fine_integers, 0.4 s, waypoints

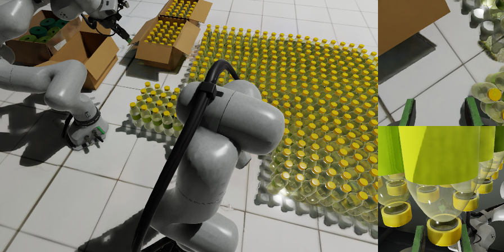R 344 -13 181, 1 100 1, -100 1 2, 36. L 349 438 382, 48 1 -88, 0 -100 -1, 52. Camera -87 -467 953, 41 43 -81, 72 -69 0
34368,-1345,18095,-11863,12156,12241,3622,34903,43831,38172,-30356,112,-7751,5236

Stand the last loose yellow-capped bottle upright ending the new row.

34422,-1350,17043,-12066,12029,11999,5241,34907,43826,38172,-30355,116,-7751,5204
